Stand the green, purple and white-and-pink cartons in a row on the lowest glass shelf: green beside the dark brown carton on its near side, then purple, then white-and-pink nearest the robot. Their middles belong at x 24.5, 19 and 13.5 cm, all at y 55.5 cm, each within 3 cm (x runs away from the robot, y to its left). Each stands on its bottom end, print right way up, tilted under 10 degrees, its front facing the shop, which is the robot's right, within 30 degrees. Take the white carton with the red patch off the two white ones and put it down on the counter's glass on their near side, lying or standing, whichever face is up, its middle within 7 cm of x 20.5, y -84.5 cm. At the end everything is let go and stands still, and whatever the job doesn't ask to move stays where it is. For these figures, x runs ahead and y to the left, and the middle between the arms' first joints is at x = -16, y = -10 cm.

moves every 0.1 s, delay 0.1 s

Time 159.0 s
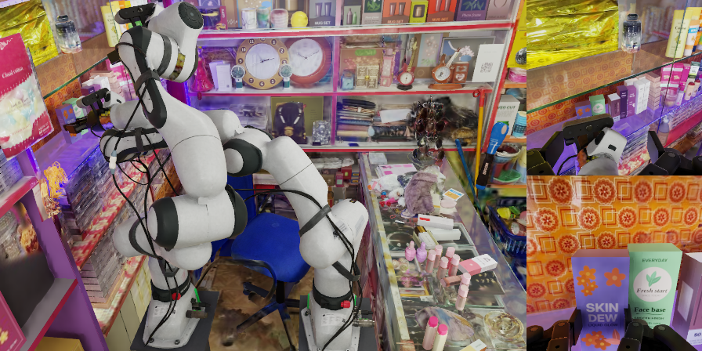C531 R323638578409522535536501593045e481635506 L390578554430540559564500577089e455634429

R498503500
R499503500
R499503500
R499503500
R499503500
R499503500
R499503500
R500503502
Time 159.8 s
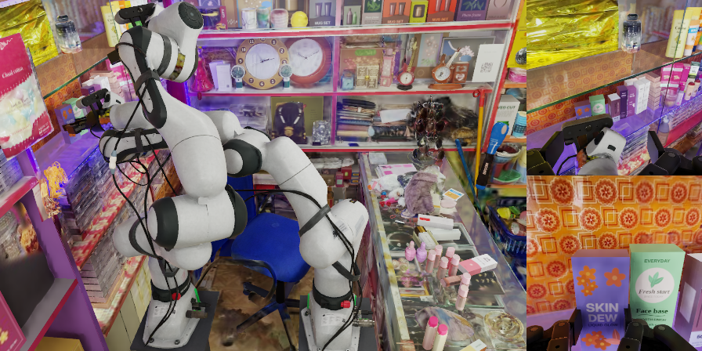C531 R323638578409521535536501593045e480635506 L390578554430540559564500577089e455634429

R500503502
R501503502
R501503502
R501503502
R501503502500500500531
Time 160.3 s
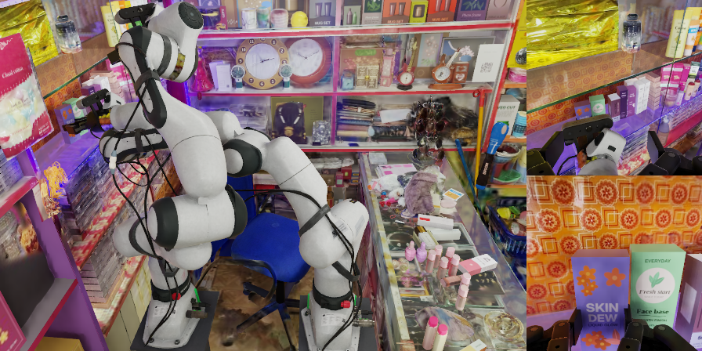C531 R323638578409521535536501593045e480636507 L390578554430540559564500577089e455634429

R501503502500500499531
R501503502500500499531
R501503501500500499525
R501500501500500500511
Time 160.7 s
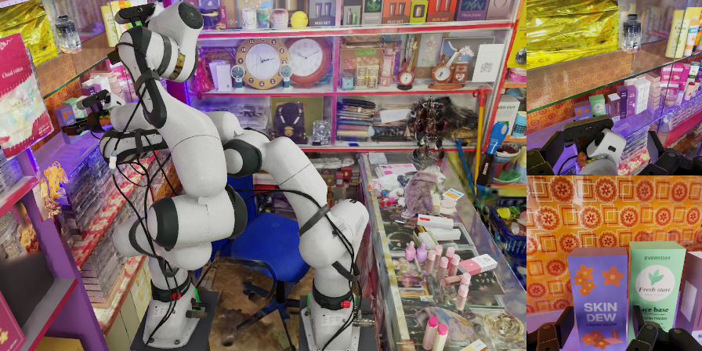C531 R322639578409521535536501593071e480636507 L390578554430540559564500577089e455634429

R501498501
R501497501
R501496500
R501496500
R501496500
R501496500
R501496500
R511494497
R520493493
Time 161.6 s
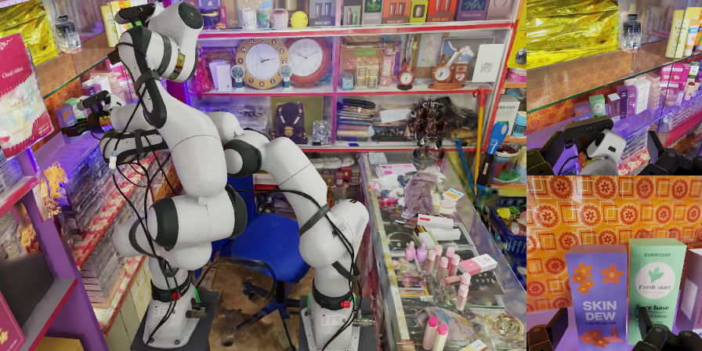C531 R322639578409521535536501593076e481636507 L390578554430540559564500577089e455634429

R542491485
R562490476
R586492471499503493500
R603496467498505488500
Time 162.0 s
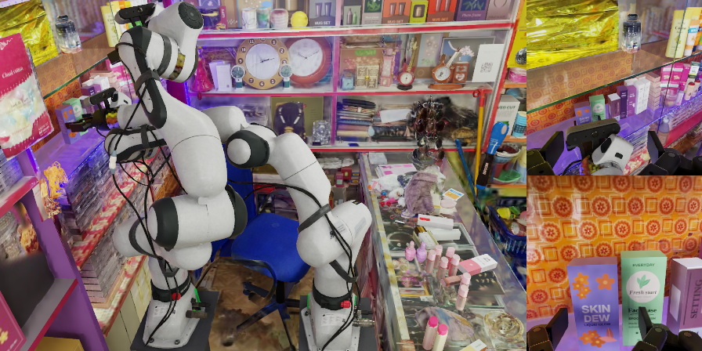C531 R329634578408515535536503593076e488630508 L390578554430540559564500577089e455634429

R615508480495510484500
R623519495491514482500
R625530515488519481500
R622536528486521481500
